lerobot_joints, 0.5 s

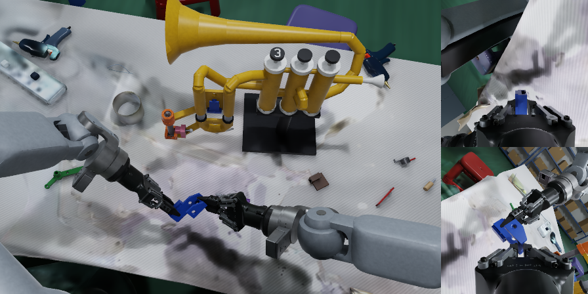R joints 0 55 -83 108 5 0 5, 343 160 162, 16 92 -36, 64 18 75, 10. L joints 132 31 -42 -95 89 -12 -54, 313 218 129, -22 -72 -66, 63 41 -66, 21. Camera 95 58 1046, 41 9 -91, 21 -98 0
{"right_j1.pos": 0.4, "right_j2.pos": 54.9, "right_j3.pos": -82.7, "right_j4.pos": 107.8, "right_j5.pos": 5.2, "right_j6.pos": 0.2, "right_j7.pos": 5.0, "right_grip.pos": 10, "left_j1.pos": 132.2, "left_j2.pos": 31.4, "left_j3.pos": -42.0, "left_j4.pos": -94.8, "left_j5.pos": 88.7, "left_j6.pos": -12.1, "left_j7.pos": -53.6, "left_grip.pos": 20}

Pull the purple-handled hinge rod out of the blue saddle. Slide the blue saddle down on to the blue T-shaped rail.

{"right_j1.pos": 0.3, "right_j2.pos": 55.0, "right_j3.pos": -82.8, "right_j4.pos": 107.9, "right_j5.pos": 5.1, "right_j6.pos": 0.3, "right_j7.pos": 5.3, "right_grip.pos": 0, "left_j1.pos": 132.3, "left_j2.pos": 31.5, "left_j3.pos": -42.1, "left_j4.pos": -94.9, "left_j5.pos": 88.6, "left_j6.pos": -12.1, "left_j7.pos": -53.5, "left_grip.pos": 35}
